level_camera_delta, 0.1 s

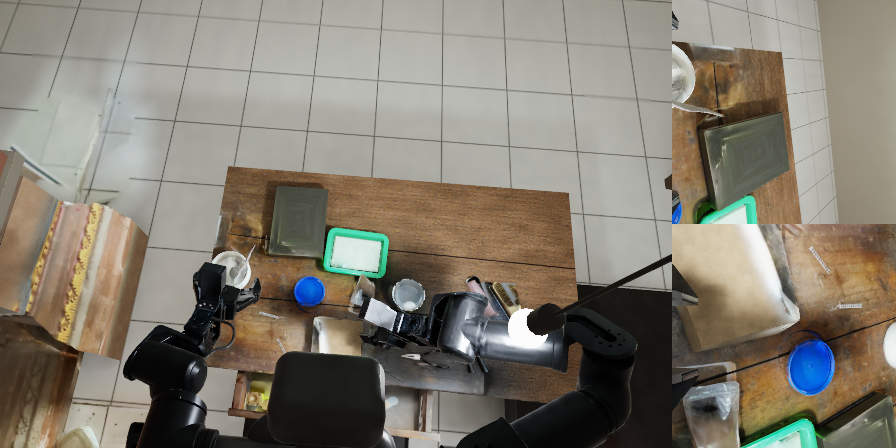R 93 1266 224, -51 83 21, 34 -2 94, 48. L -221 1143 323, 17 58 79, 97 3 -23, 107. Camera 1348, 1 93 36, 100 -1 0

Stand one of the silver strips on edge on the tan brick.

R495505481504506516495
